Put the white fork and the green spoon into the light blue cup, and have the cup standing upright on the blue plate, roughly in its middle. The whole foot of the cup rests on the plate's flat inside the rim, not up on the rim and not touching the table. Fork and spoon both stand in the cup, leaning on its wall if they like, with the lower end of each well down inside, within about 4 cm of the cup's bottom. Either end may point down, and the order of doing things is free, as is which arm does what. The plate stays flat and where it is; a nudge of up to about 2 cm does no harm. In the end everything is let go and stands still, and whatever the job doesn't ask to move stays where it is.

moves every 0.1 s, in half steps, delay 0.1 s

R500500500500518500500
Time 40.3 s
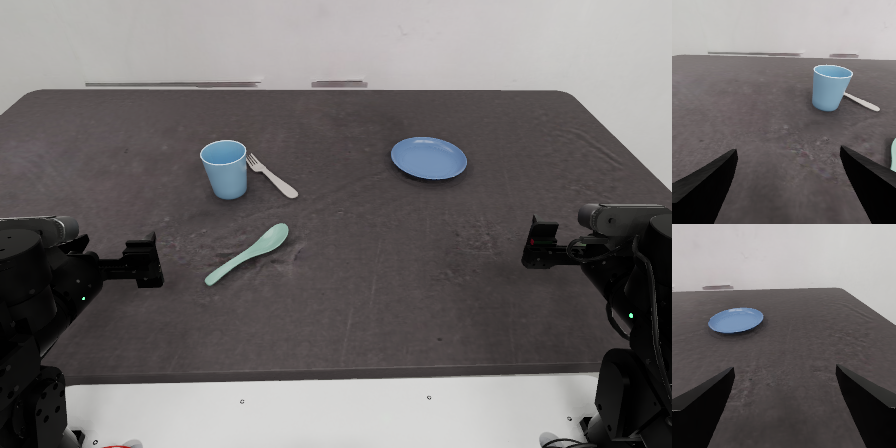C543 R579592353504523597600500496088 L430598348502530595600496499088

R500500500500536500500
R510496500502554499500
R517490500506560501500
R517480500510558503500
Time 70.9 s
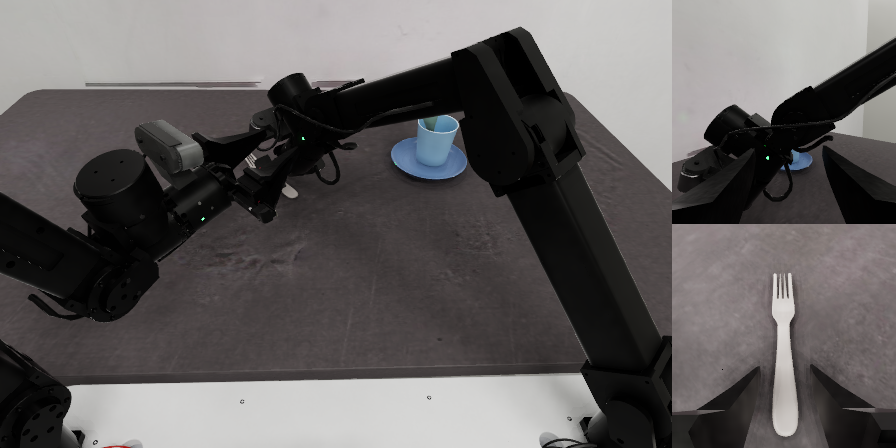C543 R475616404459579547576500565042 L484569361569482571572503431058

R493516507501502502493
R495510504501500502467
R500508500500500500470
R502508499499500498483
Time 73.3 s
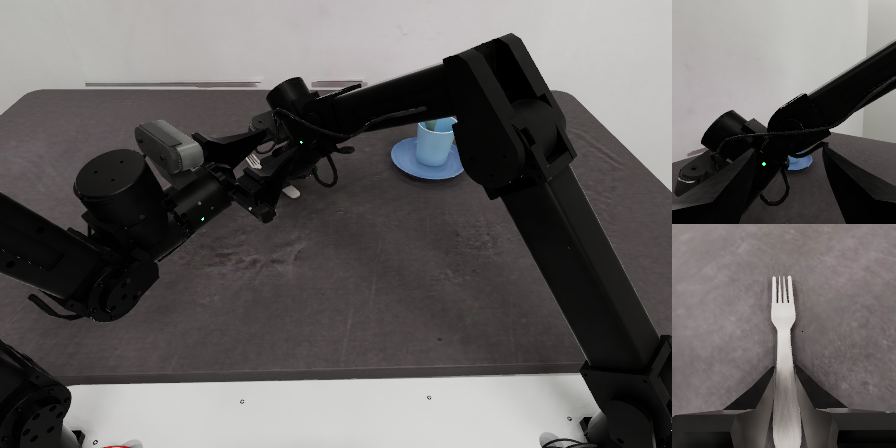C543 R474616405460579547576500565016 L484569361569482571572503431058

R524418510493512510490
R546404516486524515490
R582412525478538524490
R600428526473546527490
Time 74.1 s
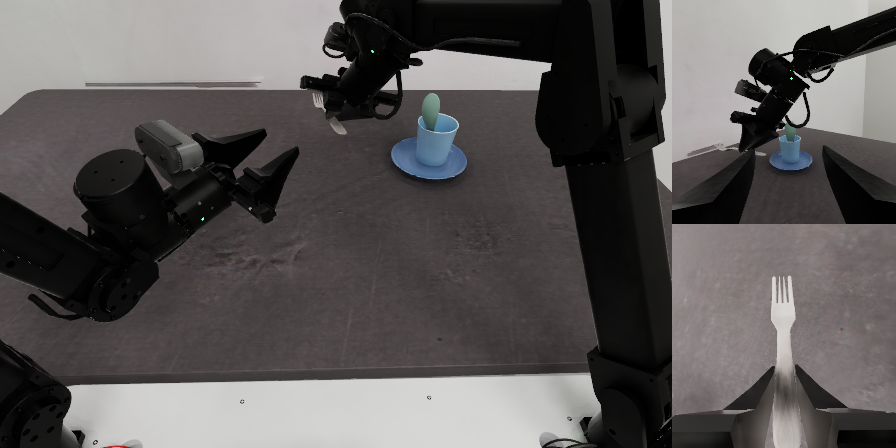C543 R504585415460579547591538515016 L484569361569482571572503431058

R564430513464554546490
R560432511464554549490
R555436512464554549490
R553436511462554550490
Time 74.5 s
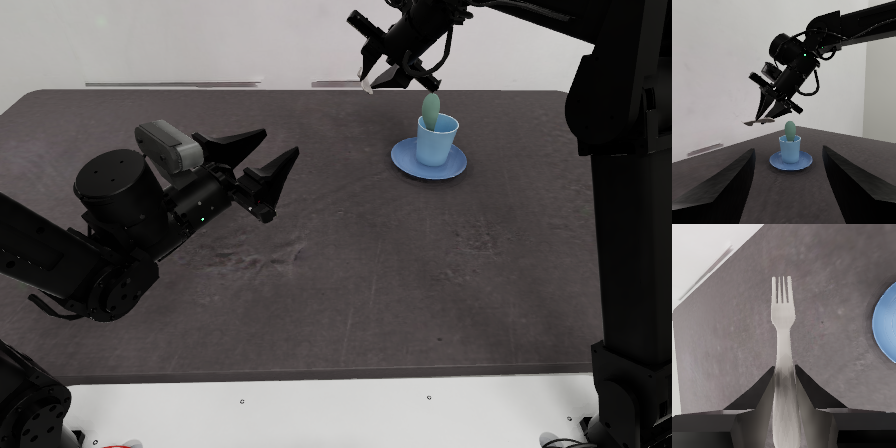C543 R517571418453576545574562473016 L484569361569482571572503431058

R550440511462552550490
R547446510460552551490
R547458510458550551490
R547462510456550549490
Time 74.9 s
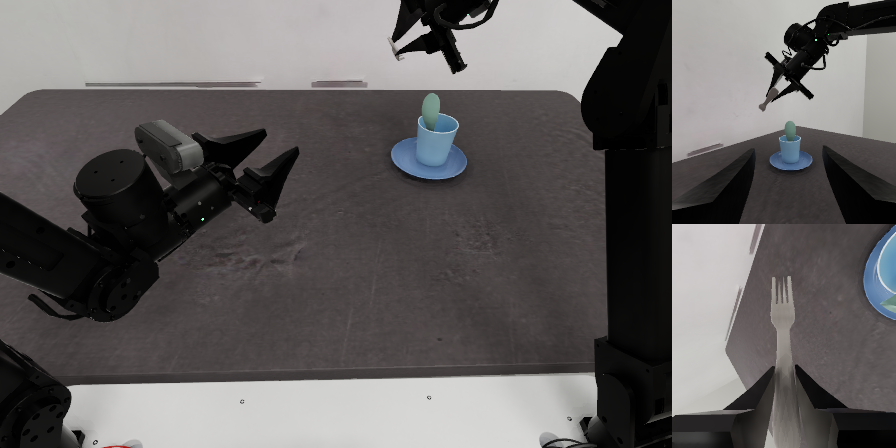C543 R527559421446570546537569438016 L484569361569482571572503431058

R548468512455548550490
R549474514455548550490
R552490514452546550490
R554498513452546550490
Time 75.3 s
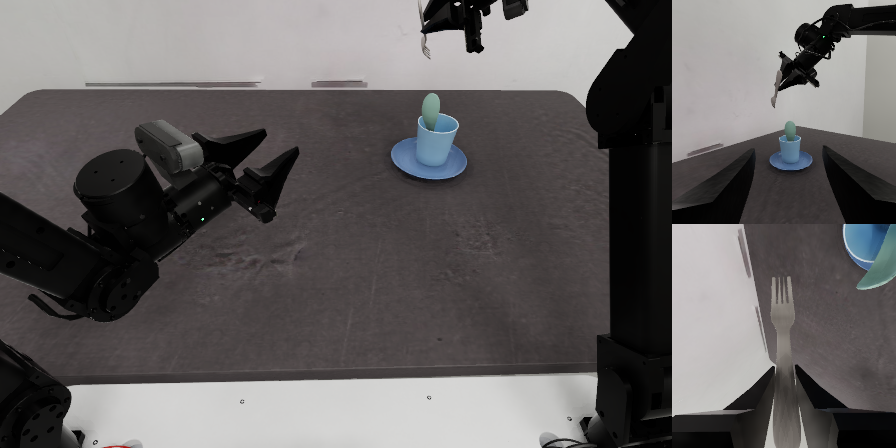C543 R538553424440565547494554416016 L484569361569482571572503431058

R551514512449544549490
R547524513449542549490
R542536514445538547490
R537540513442538547490
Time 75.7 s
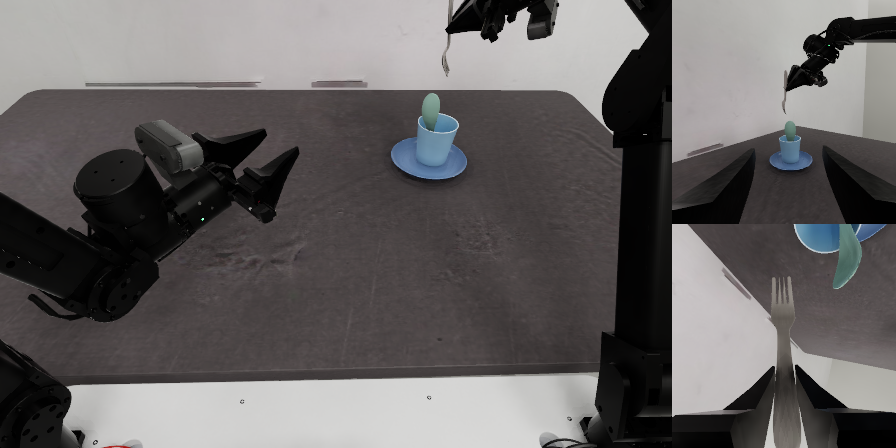C543 R549556427434560545457519412016 L484569361569482571572503431058

R530544508443534544490
R526544506446532542490
R520540503457524533490
R514532505468518528490
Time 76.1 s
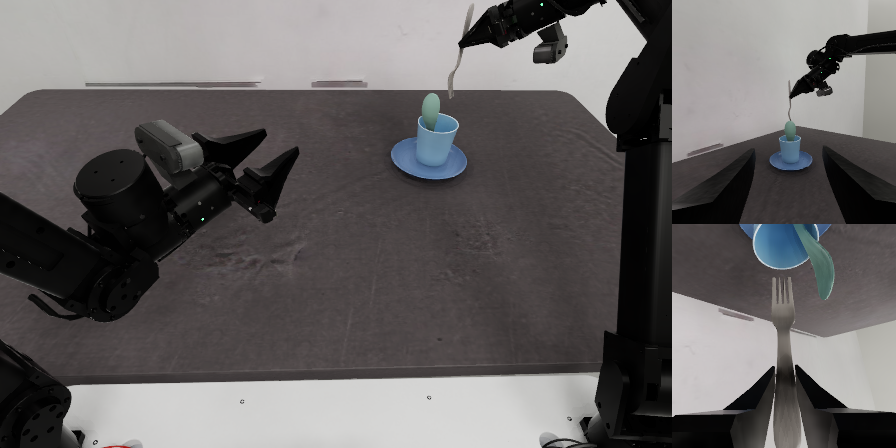C543 R556564428429558541440480423016 L484569361569482571572503431058

R505514504483510517490
R498506501491502509490
R496504498
R495506496
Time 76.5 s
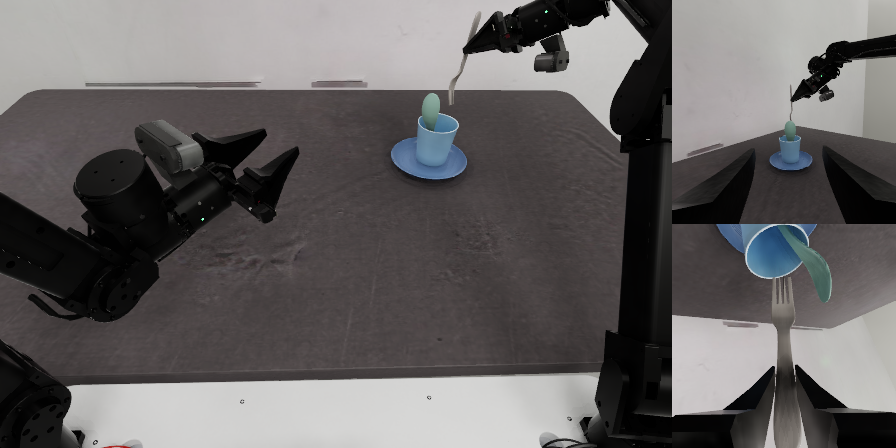C543 R557565429428556540437472427016 L484569361569482571572503431058

R496506498
R496506498
R496506498
hold
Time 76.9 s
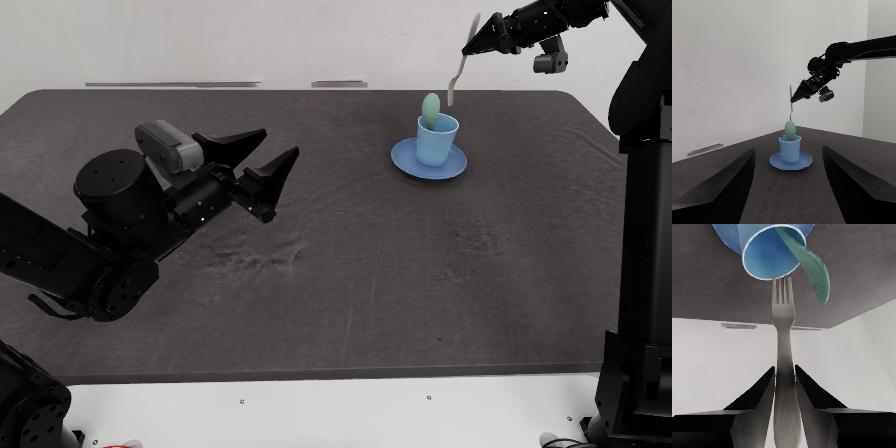C543 R557566428427556539438470427016 L484569361569482571572503431058

hold
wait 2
R498520501
R497538502
R495558504
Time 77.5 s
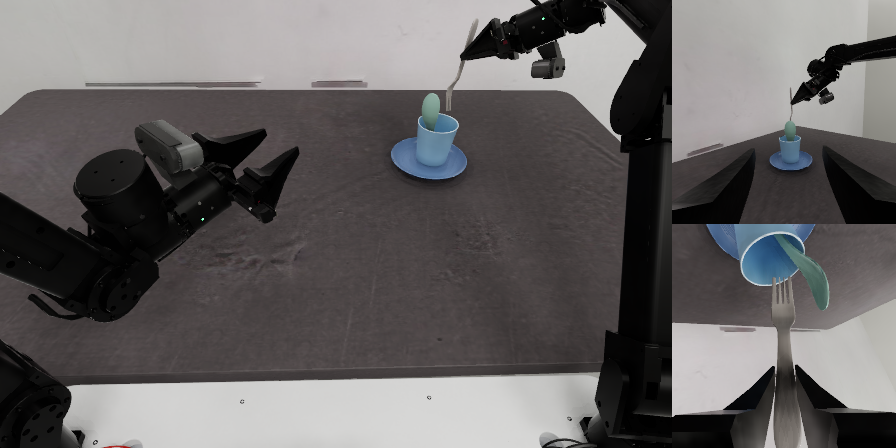C543 R556571428426556538439468428016 L484569361569482571572503431058

R496564505
R499566506506502498490
R502566506506502498490
R503548508506502498490
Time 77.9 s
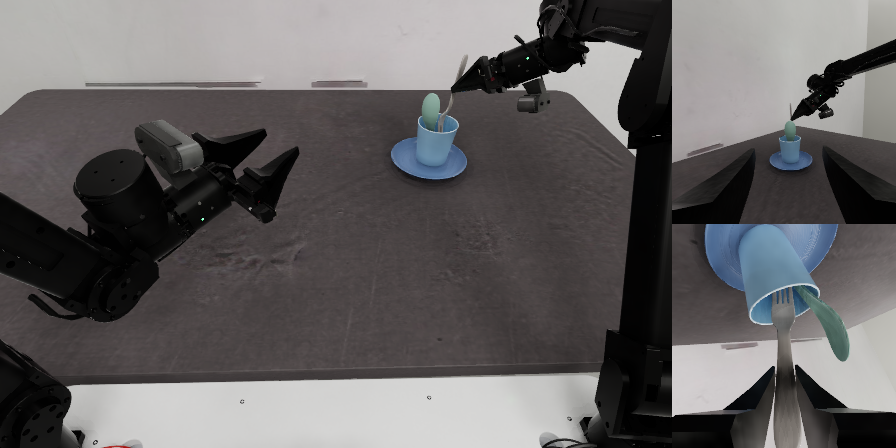C543 R555586428426556538439468427016 L484569361569482571572503431058

R503532508
R502524506
R502526503
R502516503502502499522
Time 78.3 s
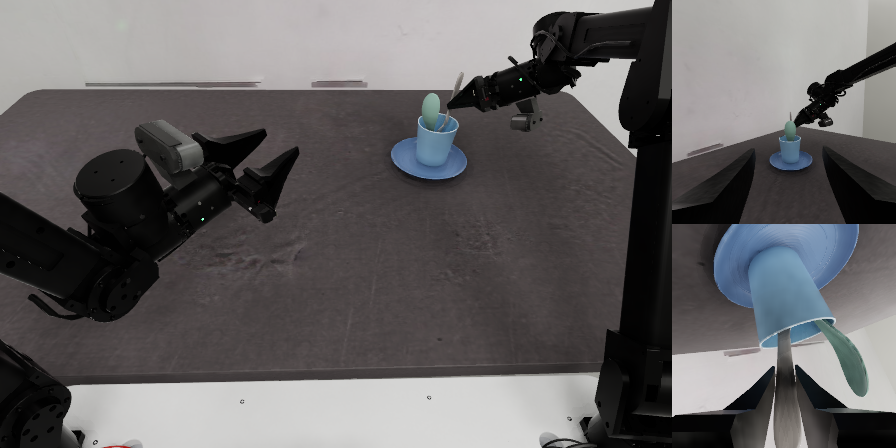C543 R555591428426555539439470427016 L484569361569482571572503431058

R502506503502502499522
R502502503499502498515
hold
hold
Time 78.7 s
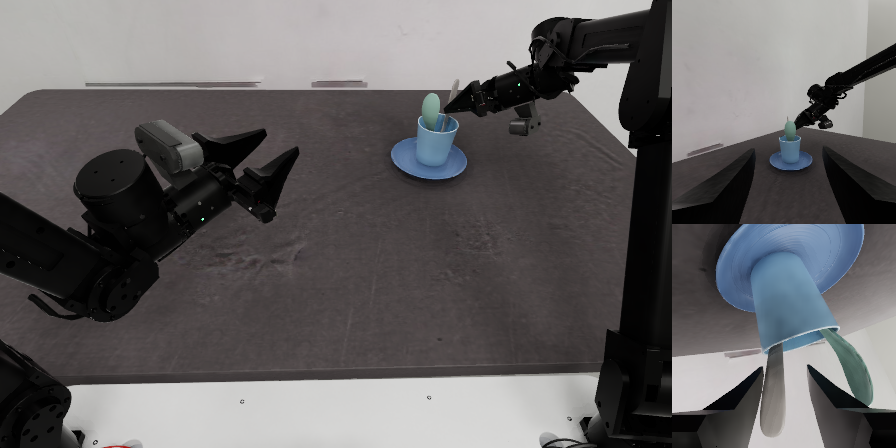C543 R555592428426555539439470427037 L484569361569482571572503431058

R503502500
R501502502
hold
hold
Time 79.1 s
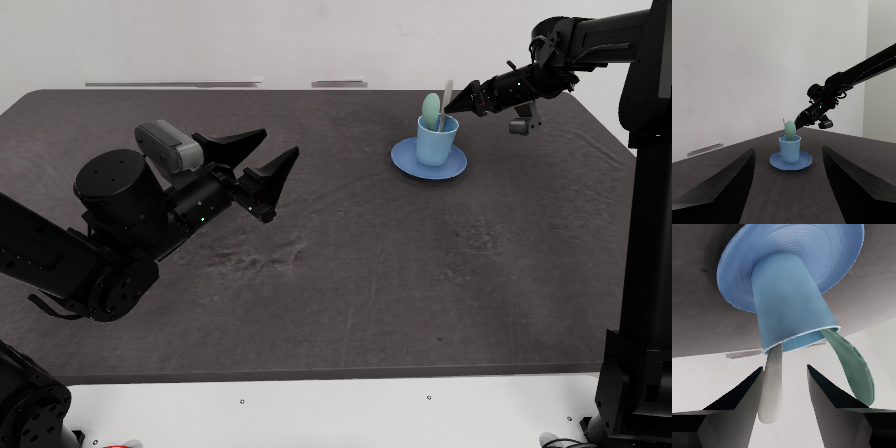C543 R555592428427555540438470428037 L484569361569482571572503431058

hold
hold
R517488490
R533476481
R557454469
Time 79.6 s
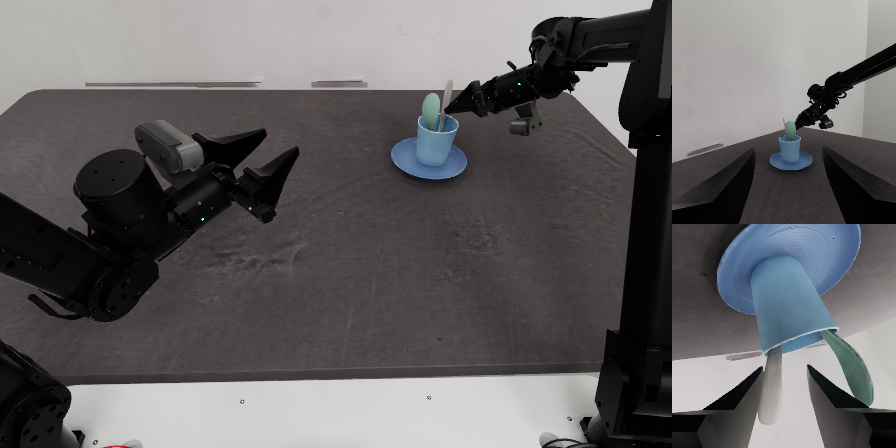C543 R558591427427556539437469429037 L484569361569482571572503431058

R571438461
R557446463
R539460469
R514480482
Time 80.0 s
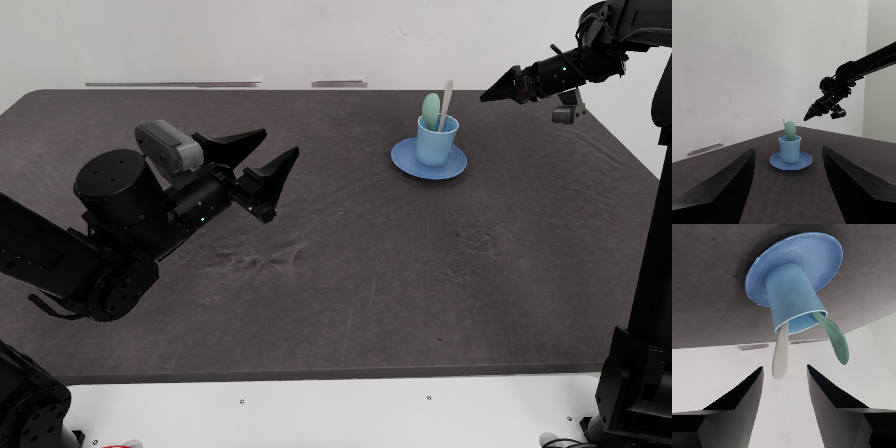C543 R570583421428556540436469429037 L484569361569482571572503431058

R501488492
R498490497
R498490497
R498492497
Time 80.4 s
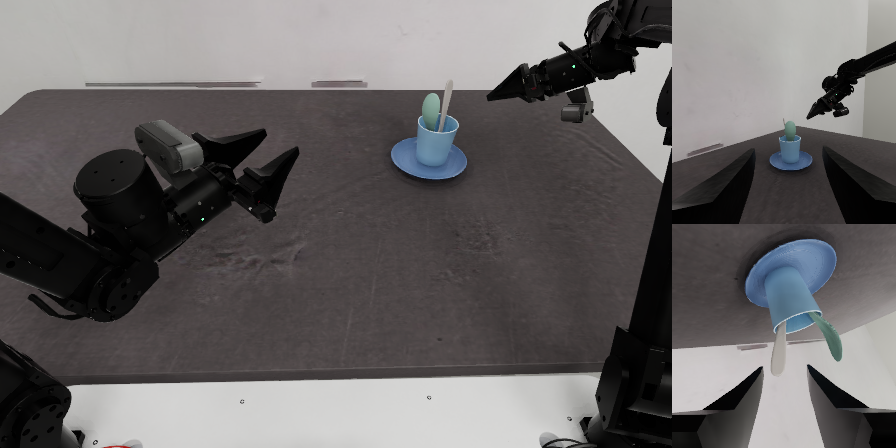C543 R571582420428556540437469429037 L484569361569482571572503431058

R498492497
R499494498
hold
hold
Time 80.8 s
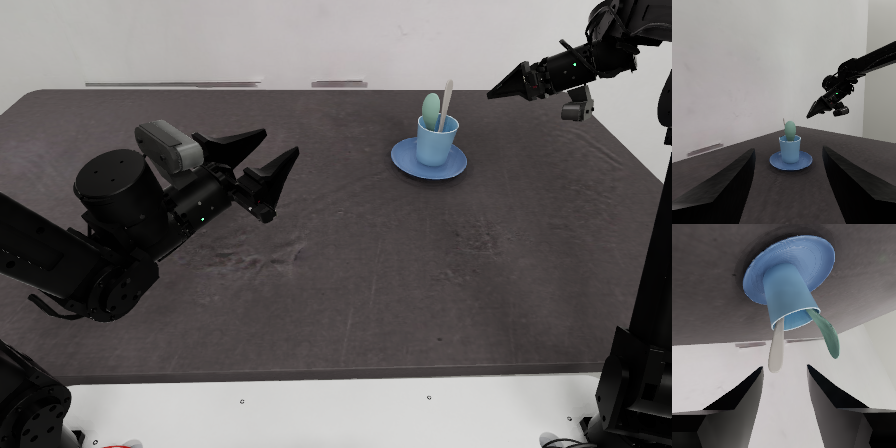C543 R570581420427556540438469428037 L484569361569482571572503431058

hold
hold
hold
hold
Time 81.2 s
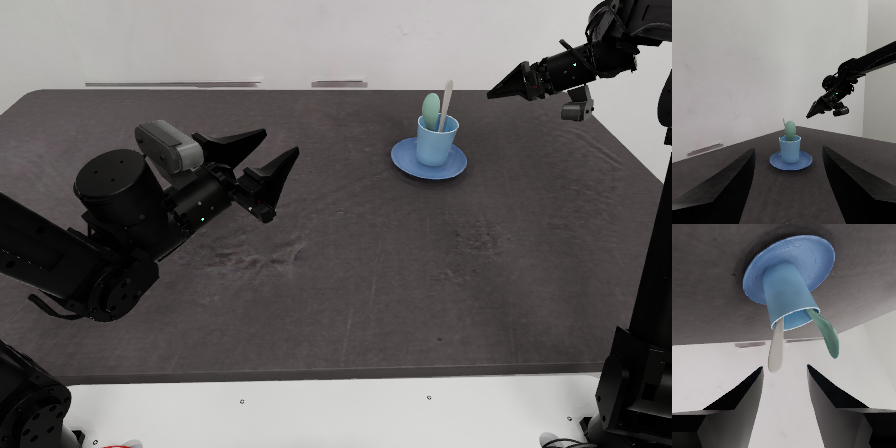C543 R570581420427555540438469428037 L484569361569482571572503431058

hold
hold
hold
hold
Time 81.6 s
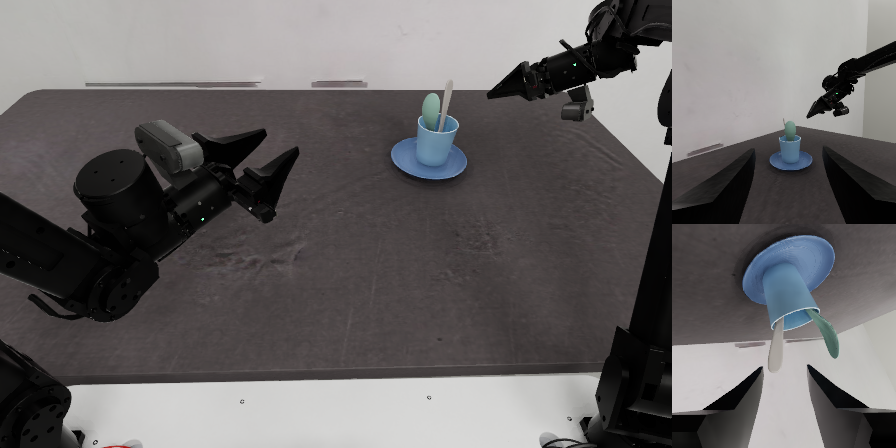C543 R570581420427555540438469428037 L484569361569482571572503431058

hold
hold
hold
hold
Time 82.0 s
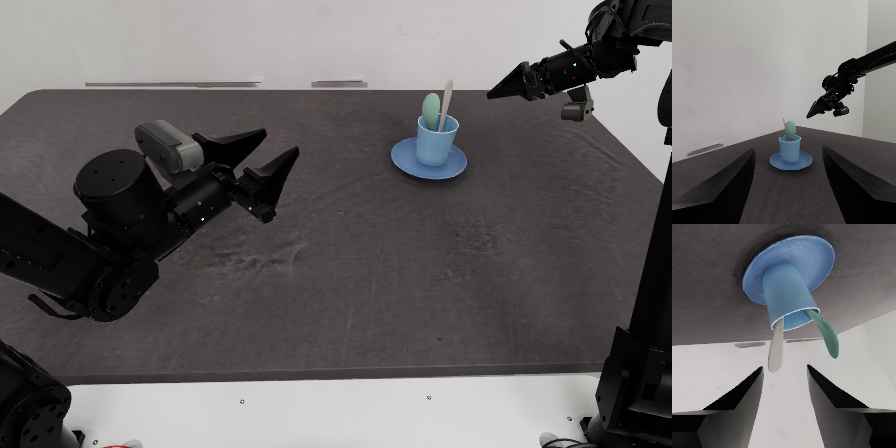C543 R570581420427555540438469428037 L484569361569482571572503431058

done
